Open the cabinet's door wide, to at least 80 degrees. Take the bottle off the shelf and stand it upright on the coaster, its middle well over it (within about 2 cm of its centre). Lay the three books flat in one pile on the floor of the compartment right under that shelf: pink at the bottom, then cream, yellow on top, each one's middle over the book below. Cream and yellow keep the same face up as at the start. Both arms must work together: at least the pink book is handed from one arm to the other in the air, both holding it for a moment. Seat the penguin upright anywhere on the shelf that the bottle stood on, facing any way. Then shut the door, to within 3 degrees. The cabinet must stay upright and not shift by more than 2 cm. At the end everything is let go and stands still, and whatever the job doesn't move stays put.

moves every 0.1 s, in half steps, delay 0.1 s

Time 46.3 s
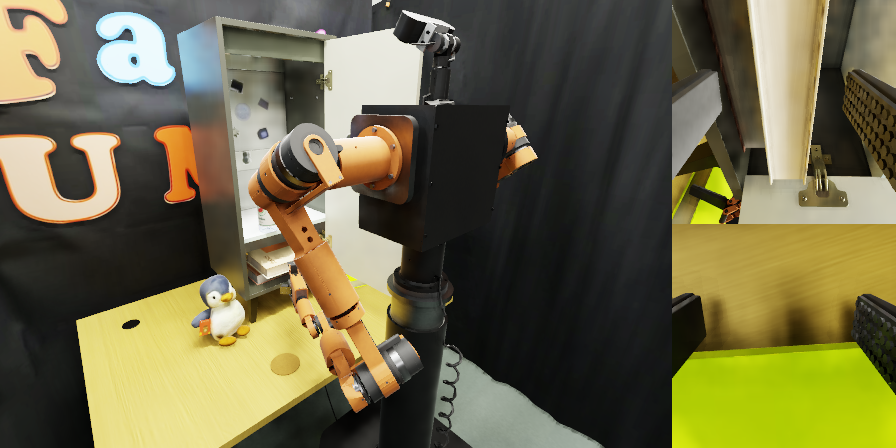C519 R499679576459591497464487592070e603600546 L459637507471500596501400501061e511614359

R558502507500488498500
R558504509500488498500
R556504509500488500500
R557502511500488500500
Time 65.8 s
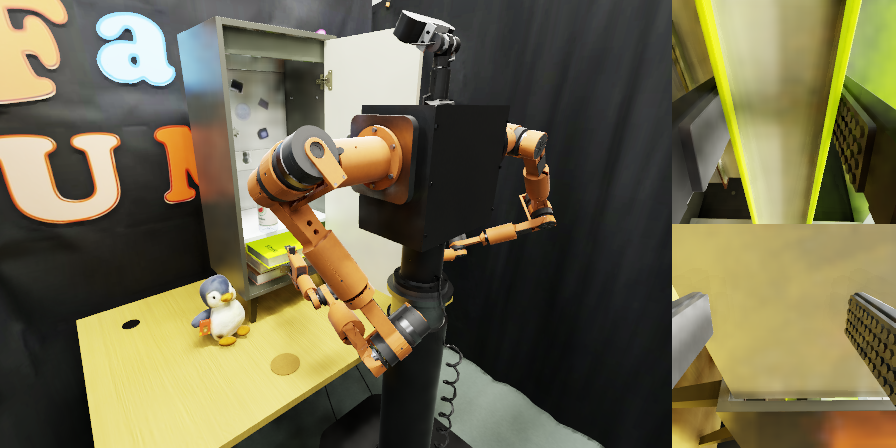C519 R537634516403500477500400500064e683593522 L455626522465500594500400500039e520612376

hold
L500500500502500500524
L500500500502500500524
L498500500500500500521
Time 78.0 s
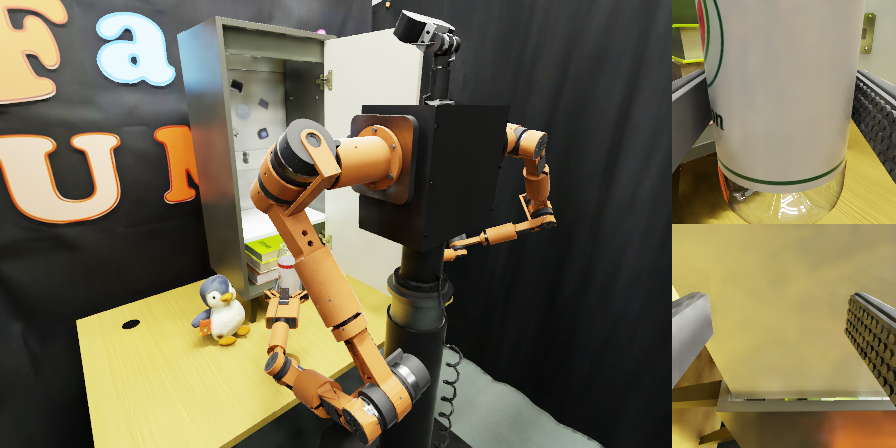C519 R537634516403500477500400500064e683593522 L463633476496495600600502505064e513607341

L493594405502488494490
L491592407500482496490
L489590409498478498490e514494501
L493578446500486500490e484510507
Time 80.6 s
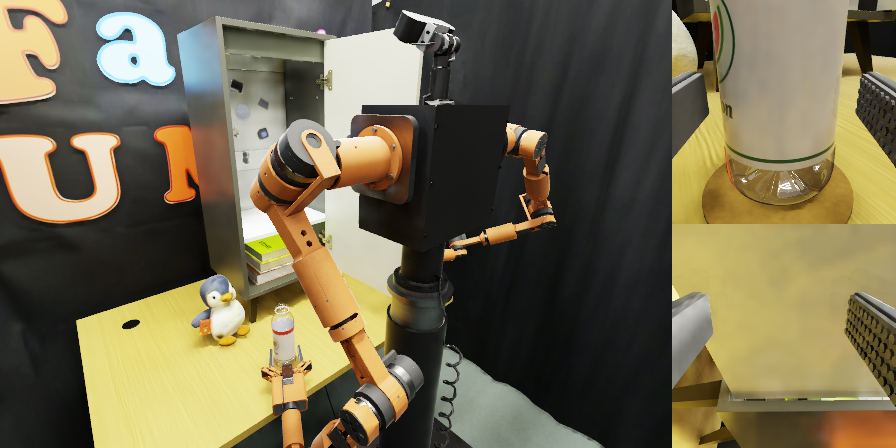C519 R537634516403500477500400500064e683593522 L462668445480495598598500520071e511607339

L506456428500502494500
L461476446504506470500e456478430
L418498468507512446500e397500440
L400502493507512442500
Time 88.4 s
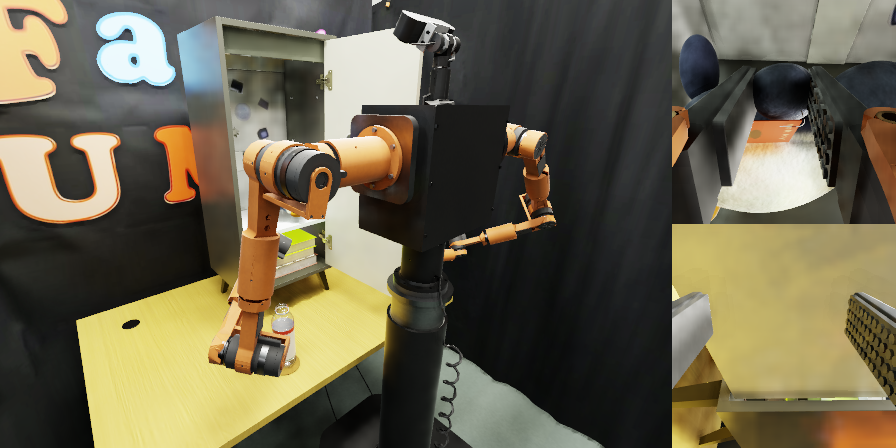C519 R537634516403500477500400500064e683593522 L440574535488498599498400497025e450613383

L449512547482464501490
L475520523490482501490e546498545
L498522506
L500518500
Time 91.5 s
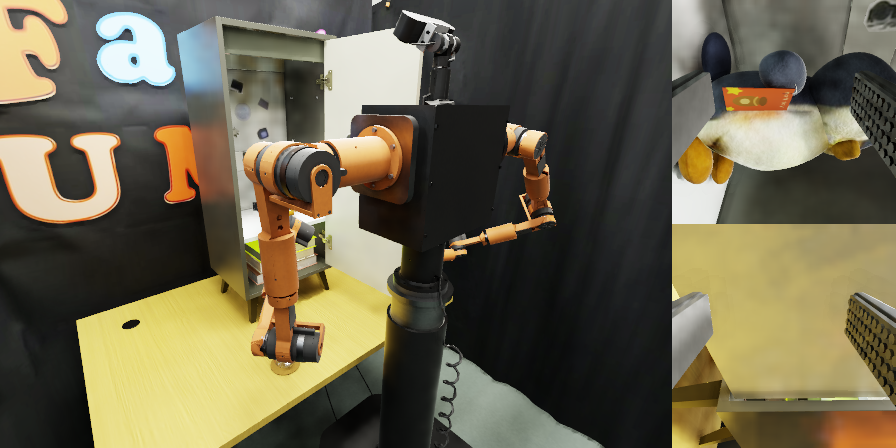C519 R537635516403500477500400500064e682594522 L437576532469505595498400505066e465617388

R454500461500504500500 L529496478526520505500
R433500446500510500500 L544496462532532508500
R413498435500518500500 L534512428528536506500
R402500433498524500500 L521526399522538503500
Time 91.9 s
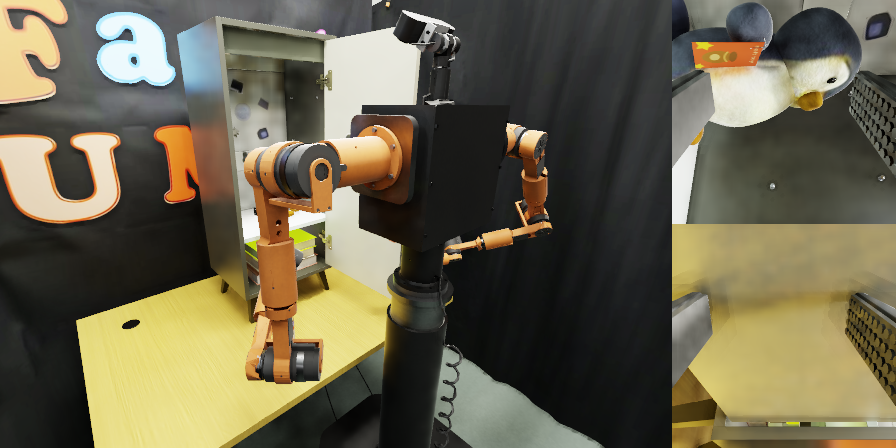C519 R525635508401501483500400500065e676600516 L443575525487484598501401484066e464617373

R393498440498526502500 L500542390508534502500
R388498452498526502500 L482552389498530502500
R382496468498526502500 L468556392492528502500
R379494481498526500500 L458556396488526503500
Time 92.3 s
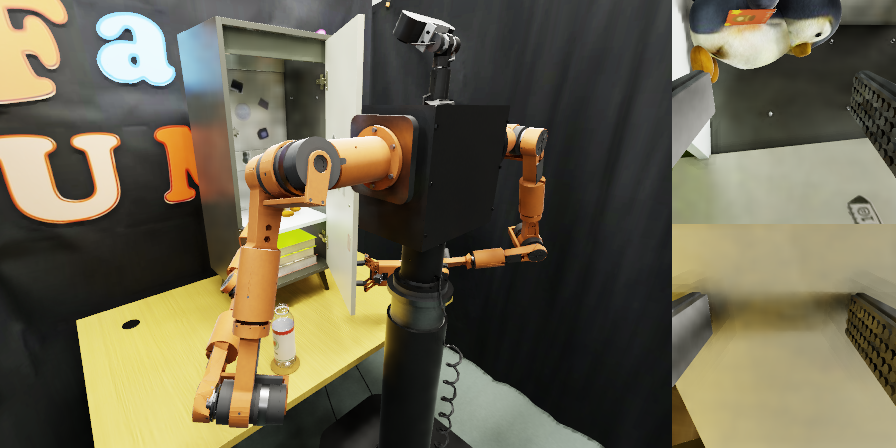C519 R502635497400500503500400499065e659612493 L442583502512479597497402479066e450609346

R380494498498526500500 L449552399486522505500
R381494512498526502500 L443552403484520505500
R390494526498524502500 L437548404484520507500
R398494535498524502500 L431544406484518507500
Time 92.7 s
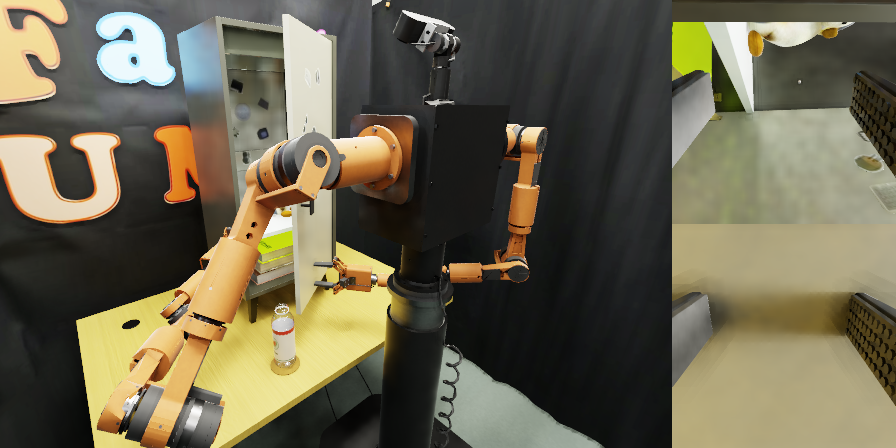C519 R477635498403501522499400500065e633616469 L431595480529490595498401490066e433592329

R416496536498520502500 L446534427486512505500
R428494536496516502500 L463524448490508503500
R444496537498514500500 L481510473496504502500e474466493
R454494534500512502500 L494504494e484482497
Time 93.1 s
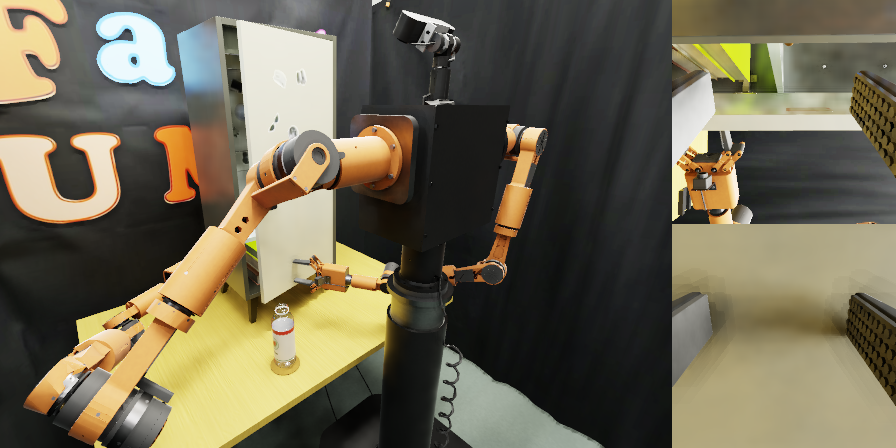C519 R460636506407501536499400501065e610611457 L420601466537499593501400499066e423578323

R469496526500510502500
R477496519498508500500
R483498513e483500513
R489498511e493506518
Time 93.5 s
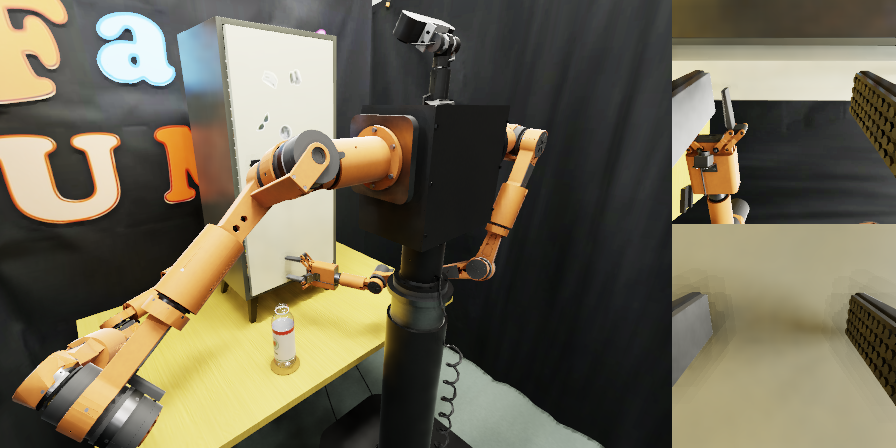C519 R453635511409501542499400501065e599608455 L420602465537500593501400500066e421576322

R504500504
R514502495
R543500478
R572500466
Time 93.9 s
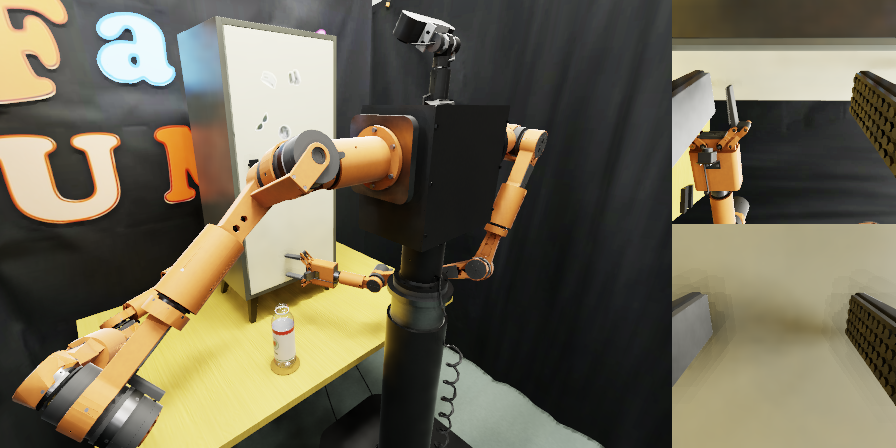C519 R455634512410500543500400500065e601609455 L420602465537500593501400500066e421576322

R566506470
R547506477e551504489
R525504487e528504500
R506502496
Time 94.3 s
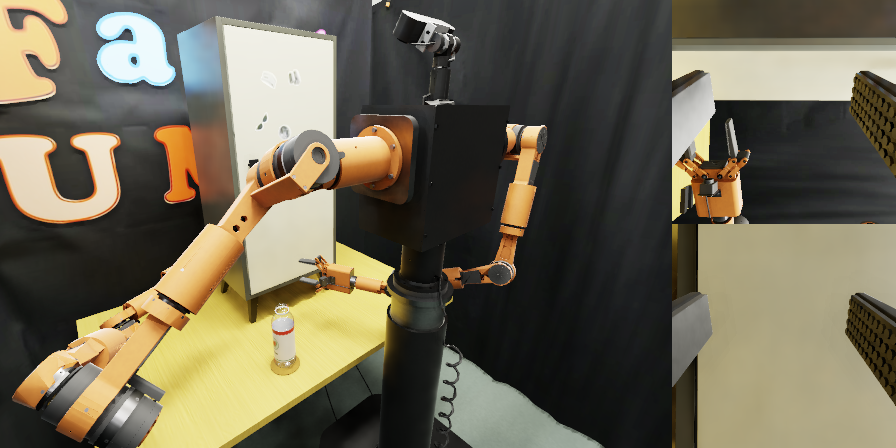C519 R467636505409501542499400501065e613609450 L420602465537500593501400500066e421576322

hold
hold
hold
hold
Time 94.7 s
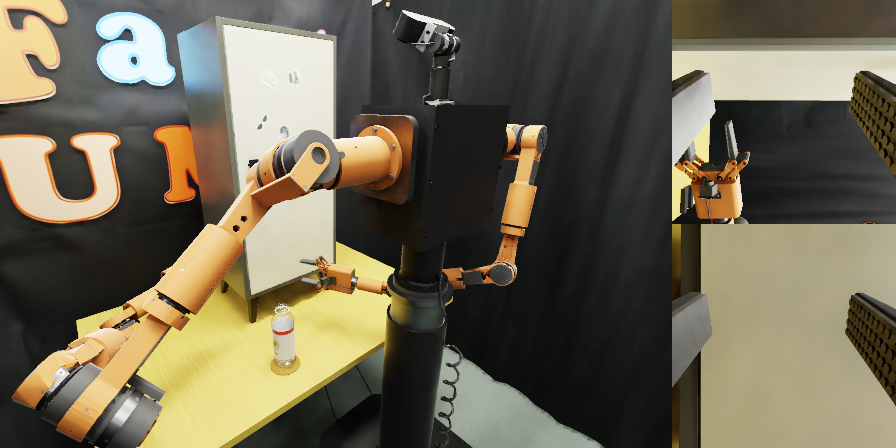C519 R468636505409501542499400501065e614609450 L420602465537500593501400500066e421576322

hold
hold
hold
hold
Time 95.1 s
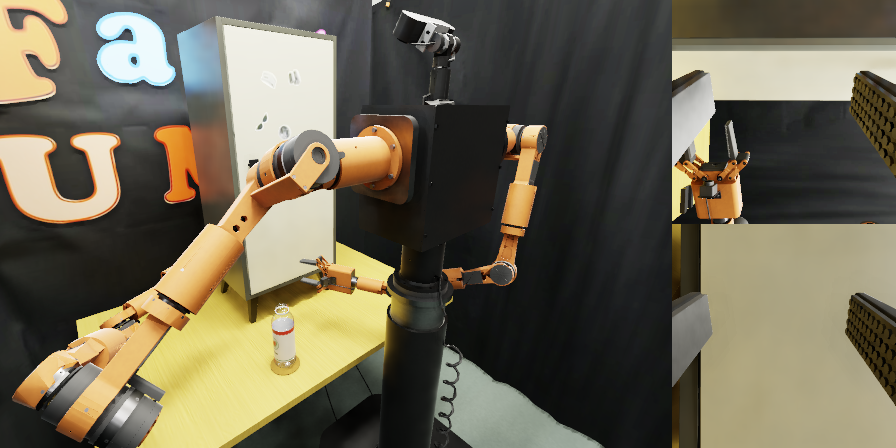C519 R468636505409501542499400501065e614609450 L420602465537500593501400500066e421576322

hold
hold
hold
hold
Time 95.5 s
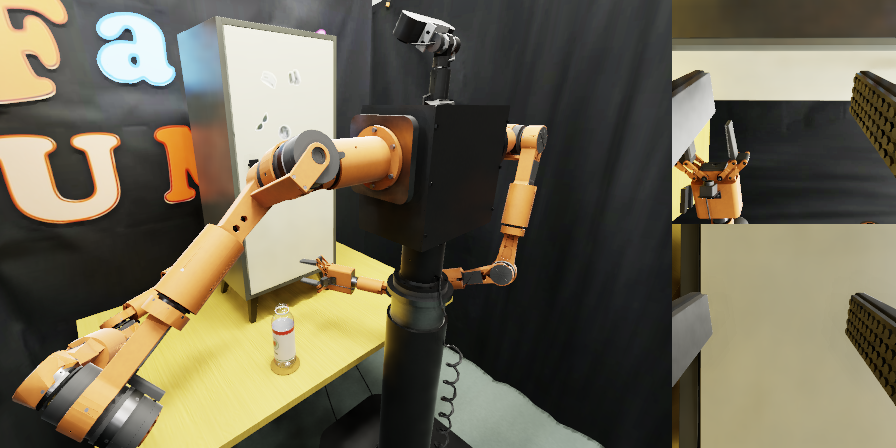C519 R468636505409501542499400501065e614609450 L420602465537500593501400500066e421576322

done
